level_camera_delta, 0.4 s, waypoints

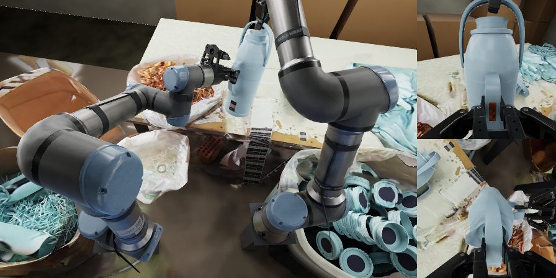R 190 548 778, -25 95 -17, -73 -30 -62, 25. L 100 671 675, 65 49 58, 71 -14 -69, 23. Camera 998, 0 87 49, 100 0 0

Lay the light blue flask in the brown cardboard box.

R450580520461509555475 L403480502462510554477
